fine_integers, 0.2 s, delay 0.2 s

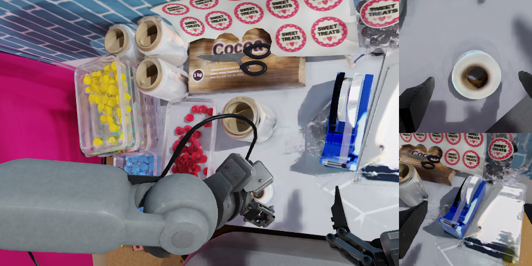R 275 -204 243, 75 23 -61, 28 -96 -3, 100. L 229 16 28, 0 -1 -100, -71 -71 0, 86. Camera 292 -192 701, 8 45 -89, 3 -89 -45
27500,-20429,24327,-26740,-3583,-12999,10034,22874,1559,2808,28974,-12032,67,8564

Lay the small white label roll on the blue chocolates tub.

27492,-20451,24313,-26755,-3592,-12990,10002,22793,1558,1834,29002,-12008,-84,6495
